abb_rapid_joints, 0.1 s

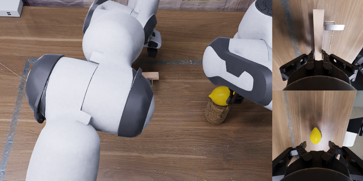R joints -30 -10 37 -143 12 134 42, 444 -190 200, -2 4 -100, -100 -2 2, 85. L joints -24 41 9 -95 4 117 29, 587 118 50, -26 25 -93, -96 0 26, 26. Camera -11 77 1036, 47 -1 -88, -1 -100 0
T_ROB_R: MoveAbsJ [-30.4,-10.1,37.4,-143.5,11.6,133.6,42.1], vmax, fine, tool0;
T_ROB_R: g_MoveTo 84.7;
T_ROB_L: MoveAbsJ [-24.0,41.4,9.3,-94.6,3.9,116.9,28.6], vmax, fine, tool0;
T_ROB_L: g_MoveTo 26.3;

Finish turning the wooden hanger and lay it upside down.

T_ROB_R: MoveAbsJ [-31.1,-9.8,38.2,-143.9,8.8,135.7,45.1], vmax, fine, tool0;
T_ROB_L: MoveAbsJ [-24.0,43.7,9.4,-93.2,4.1,117.2,28.5], vmax, fine, tool0;
T_ROB_L: g_MoveTo 0.2;
